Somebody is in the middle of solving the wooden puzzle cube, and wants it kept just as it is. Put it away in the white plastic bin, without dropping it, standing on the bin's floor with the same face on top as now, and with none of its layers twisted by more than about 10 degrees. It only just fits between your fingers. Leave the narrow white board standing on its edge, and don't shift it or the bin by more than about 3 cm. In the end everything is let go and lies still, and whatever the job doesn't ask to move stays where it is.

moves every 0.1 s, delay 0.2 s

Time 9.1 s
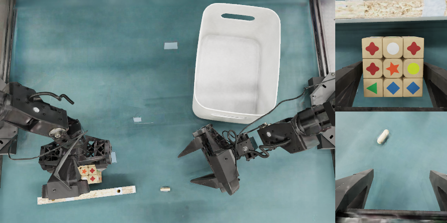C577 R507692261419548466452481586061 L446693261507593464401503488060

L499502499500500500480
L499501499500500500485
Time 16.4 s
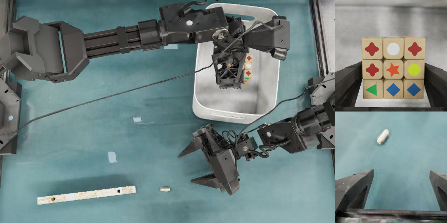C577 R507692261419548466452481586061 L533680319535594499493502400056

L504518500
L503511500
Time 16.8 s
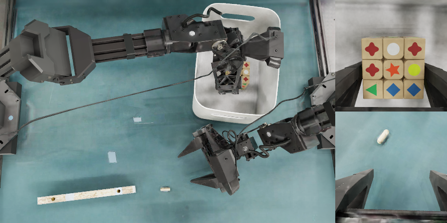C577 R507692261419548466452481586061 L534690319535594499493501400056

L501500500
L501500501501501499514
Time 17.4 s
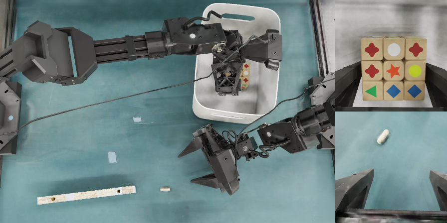C577 R507692261419548466452481586061 L534693319535594499493502400060

L501496500
L503488501501501498500
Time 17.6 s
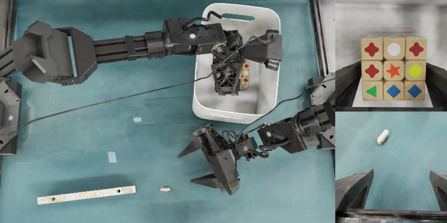C577 R507692261419548466452481586061 L534693319535594499493502400060

L506480500501500496500
L506475501500500496500
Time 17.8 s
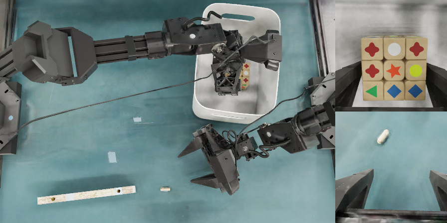C577 R507692261419548466452481586061 L534693319535594500493502400060

L505471500500500496500
L503465501501500496500
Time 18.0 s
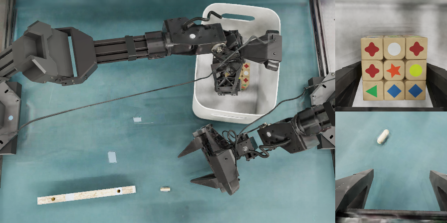C577 R507692261419548466452481586061 L534693319535594500492502400060

L502459501501500496500
L498451502500500496500
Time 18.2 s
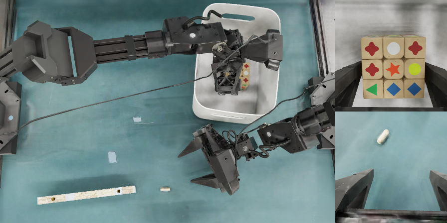C577 R507692261419548466452481586061 L534692319535594499492502400060

L494447502500499496500
L488437503500499497500
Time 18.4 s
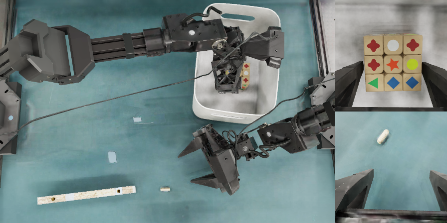C577 R507692261419548466452481586061 L534688319535594499492502400060

L482434503
L479437505
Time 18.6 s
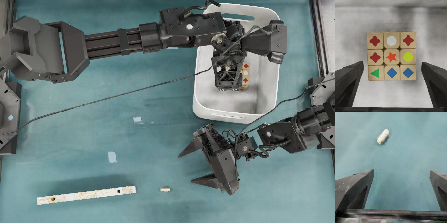C577 R507692261419548466452481586061 L533680319536593499492503400060

L479438506500499499500
L482450507
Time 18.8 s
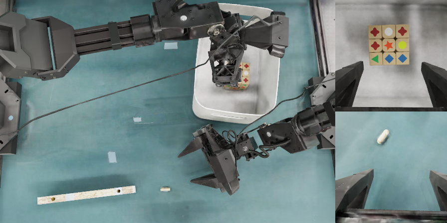C577 R507692261419548466452481586061 L530670319536593499491503400060

L486460506500498500500
L492472506
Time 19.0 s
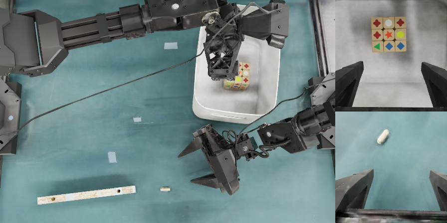C577 R507692261419548466452481586061 L526662319536593499491502400060

L497479504
L499483505500498497500
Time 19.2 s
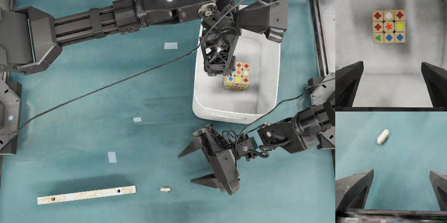C577 R507692261419548466452481586061 L524658319534594499491502400060

L500483505500499497500
L500484505500499497500
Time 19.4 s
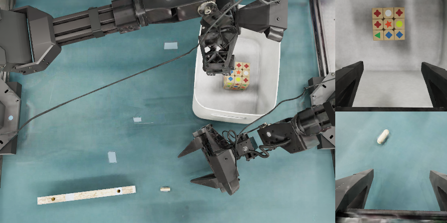C577 R507692261419548466452481586061 L524658319533594499491502400060

L500484504500499497500
L500488503
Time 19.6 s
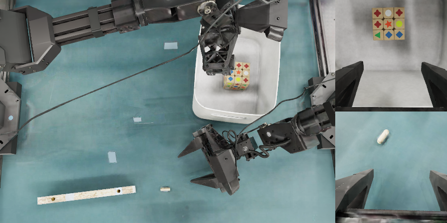C577 R507692261419548466452481586061 L523657319533594499491502400060

L501492502
L501497501
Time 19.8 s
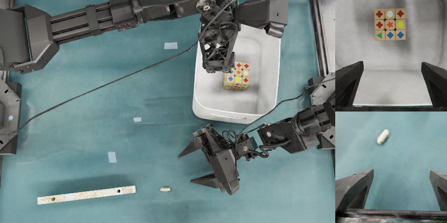C577 R507692261419548466452481586061 L523655320535594499491502400060

hold
hold
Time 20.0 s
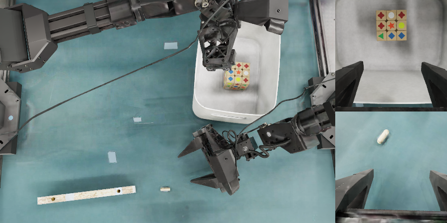C577 R507692261419548466452481586061 L524654320536593499492502400060

hold
hold
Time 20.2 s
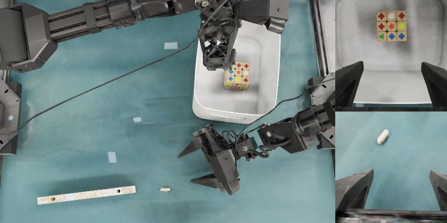C577 R507692261419548466452481586061 L524653320536593499492502400060

hold
hold
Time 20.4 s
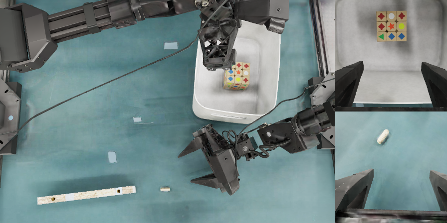C577 R507692261419548466452481586061 L524653320536593499492502400060

hold
hold
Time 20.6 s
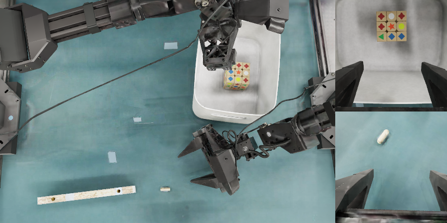C577 R507692261419548466452481586061 L524653320536593499492502400060

hold
hold
